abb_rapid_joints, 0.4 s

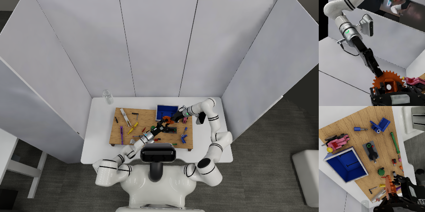R joints 48 89 -80 -80 -104 -101 330, 390 -102 338, 11 56 -82, -91 39 14, 6. L joints -12 -115 137 73 -13 32 -301, 376 -66 302, 63 -77 9, -28 -33 -90, 35. Camera -162 13 1510, 48 -2 -87, -1 -100 2
T_ROB_R: MoveAbsJ [47.8,88.6,-80.2,-80.4,-103.6,-101.2,330.4], vmax, fine, tool0;
T_ROB_R: g_MoveTo 5.7;
T_ROB_L: MoveAbsJ [-11.8,-114.8,137.4,72.7,-13.4,31.5,-300.8], vmax, fine, tool0;
T_ROB_L: g_MoveTo 34.6;

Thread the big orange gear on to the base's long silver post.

T_ROB_R: MoveAbsJ [47.4,88.3,-79.8,-81.3,-103.3,-101.7,330.9], vmax, fine, tool0;
T_ROB_R: g_MoveTo 20.7;
T_ROB_L: MoveAbsJ [-11.8,-114.8,137.5,72.7,-13.4,31.5,-300.8], vmax, fine, tool0;
T_ROB_L: g_MoveTo 0.0;
